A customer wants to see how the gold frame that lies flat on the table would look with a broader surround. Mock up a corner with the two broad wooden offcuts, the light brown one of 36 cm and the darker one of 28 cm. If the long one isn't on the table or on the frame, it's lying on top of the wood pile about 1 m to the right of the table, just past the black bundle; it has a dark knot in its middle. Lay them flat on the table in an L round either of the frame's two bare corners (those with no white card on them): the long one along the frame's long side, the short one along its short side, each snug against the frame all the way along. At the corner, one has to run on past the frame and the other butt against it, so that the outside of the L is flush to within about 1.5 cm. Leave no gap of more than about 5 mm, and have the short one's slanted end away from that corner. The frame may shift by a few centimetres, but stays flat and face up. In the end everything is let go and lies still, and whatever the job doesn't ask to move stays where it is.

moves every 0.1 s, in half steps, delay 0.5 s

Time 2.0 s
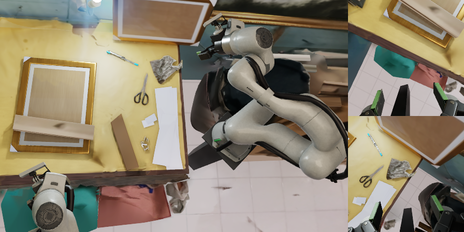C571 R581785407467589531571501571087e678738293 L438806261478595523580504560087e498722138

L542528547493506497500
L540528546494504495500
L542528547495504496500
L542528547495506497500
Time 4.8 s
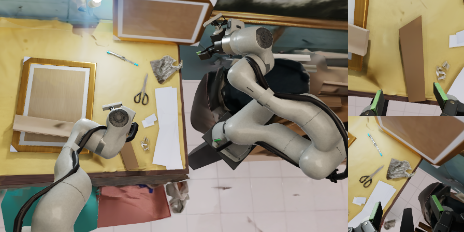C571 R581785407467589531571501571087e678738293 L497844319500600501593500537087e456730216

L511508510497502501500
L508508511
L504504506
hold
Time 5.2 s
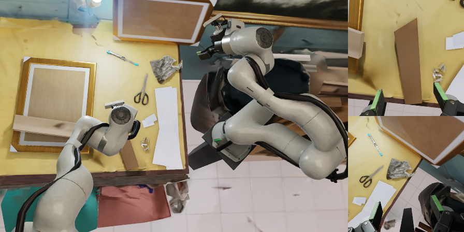C571 R581785407467589531571501571087e678738293 L499845322501600501593499537087e457732219

hold
hold
L502522490
L507544481
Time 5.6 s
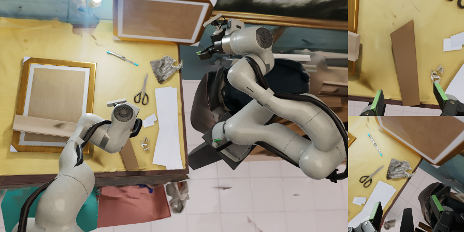C571 R581785407467589531571501571087e678738293 L501846324501600500593499536087e457734222

L511560476
L509558480
L507554486
L508556488
L505556494
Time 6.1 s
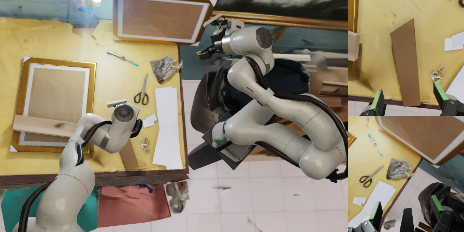C571 R581785407467589531571501571087e678738293 L501848322500600499593500536087e457735222

L502548496
L500534500
L502518501
L504516502
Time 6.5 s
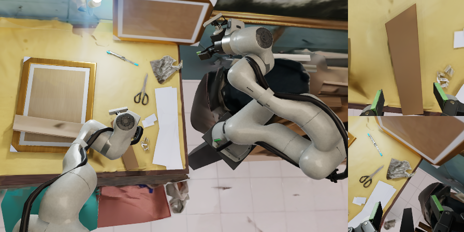C571 R581785407467589531571501571087e678738293 L503860318500600499593500536087e458737224

L502518501
L502522501
L501518503
L500514504
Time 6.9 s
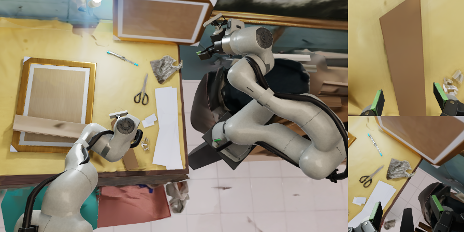C571 R581785407467589531571501571087e678738293 L503869317500600500593500536087e458740227

L501514503
L504518502
L503512504
L501506503502500501460
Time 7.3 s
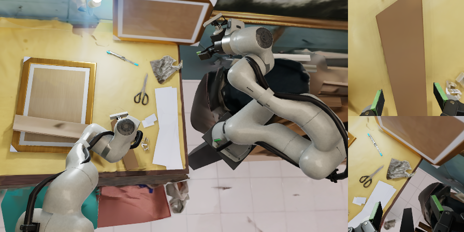C571 R581785407467589531571501571087e678738293 L503872317500600500593500536087e458742229

L501500503502500501460
L502502501500500500460
L500500500501500498460
L500500500501500498460
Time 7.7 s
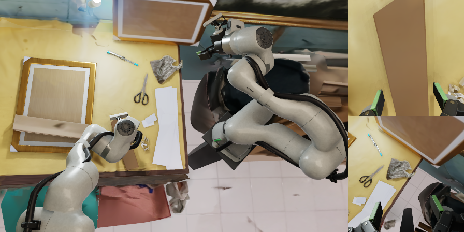C571 R581785407467589531571501571087e678738293 L503875317500600500593500536087e458743230

L500500500501500498460
L501500498500500500460
L501478498500500500460
L501456498
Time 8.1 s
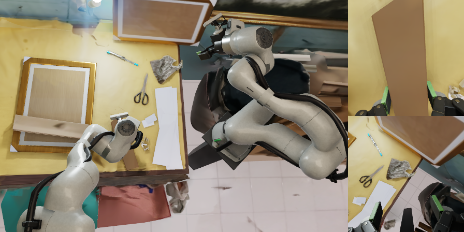C571 R581785407467589531571501571087e678738293 L504875317500600500593500536063e458743230

L496422498500498500490
L493404497497494501490
L481412489498486499490
L472428485500482500490
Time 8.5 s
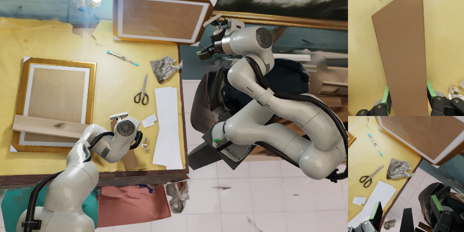C571 R581785407467589531571501571087e678738293 L504875317500600500593500536062e458742229

L457452478500478500490
L453462478500476500490
L446474474500476500490
L442482473500474500490
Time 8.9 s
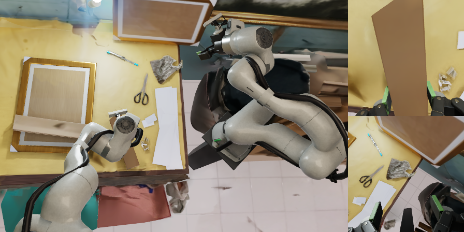C571 R581785407467589531571501571087e678738293 L503860317500600500592500540062e459735223

L442490473500472500490
L440492476500472500490
L441494474500470500490
L439494474500468500490
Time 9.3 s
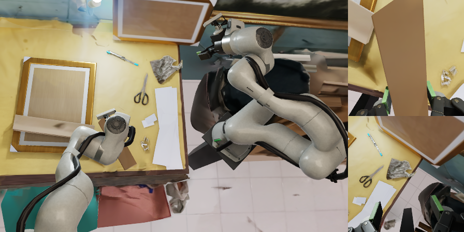C571 R581785407467589531571501571087e678738293 L494850313500600500584500554062e458728214

L441494474502468501490
L443494475502470501490
L441494474502470501490
L439494474500468500490
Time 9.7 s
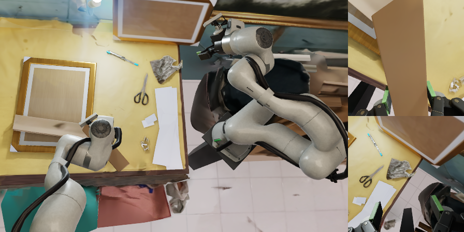C571 R581785407467589531571501571087e678738293 L481848308500600500571500571062e458723207

L439494475500468500490
L441494474500470500490
L443496475502472501490
L441494474502472501490
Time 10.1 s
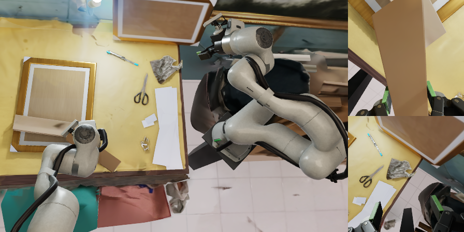C571 R581785407467589531571501571087e678738293 L470847303500600500555500584062e458720202

L441494474502474501490
L440494476500476500490
L446494479500478500490
L456496481500484500490
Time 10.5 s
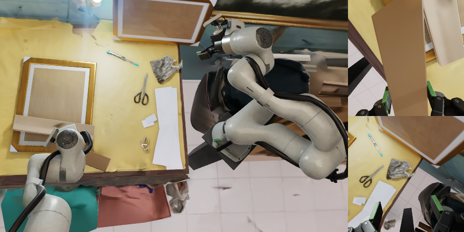C571 R581785407467589531571501571087e678738293 L455847297500600500531500595062e458718197

L466494484500488500490
L482496491500494500490
L485496495502496501490
L486496493500496500490
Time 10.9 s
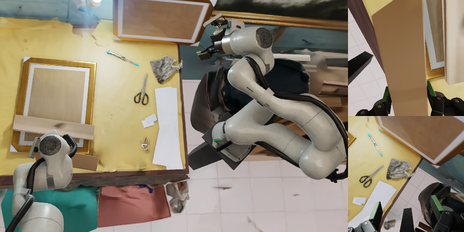C571 R581785407467589531571501571087e678738293 L442846292500600500512500599062e458716193

L480496491500494500490
L483496494
L487496494500496500490
L487496494
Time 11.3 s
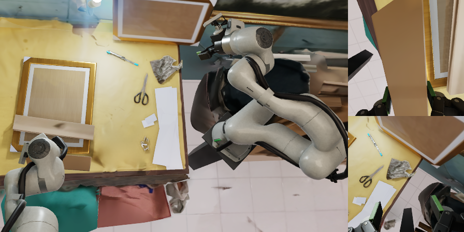C571 R581785407467589531571501571087e678738293 L436846289500600500505500600062e457716191

L486496493500496500490
L489496495
L495496497
hold
